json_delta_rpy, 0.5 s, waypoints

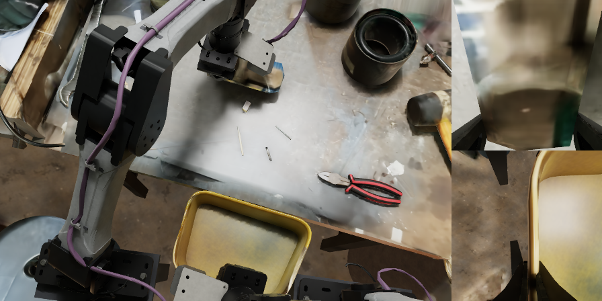R 1 1 75, 19 27 -94, 98 -15 15, 4. L 424 61 46, 3 5 -100, -99 15 -2, 65. Camera 33 2 785, 27 4 -96, 13 -99 0

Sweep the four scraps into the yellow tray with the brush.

{"right": {"position": {"x": 4.9, "y": 6.1, "z": 7.9}, "rotation": {"roll": 1.8, "pitch": -1.9, "yaw": -0.8}, "grip": 0.00}, "left": {"position": {"x": -3.7, "y": 0.8, "z": -6.3}, "rotation": {"roll": 0.7, "pitch": 0.6, "yaw": -0.1}, "grip": 0.26}}
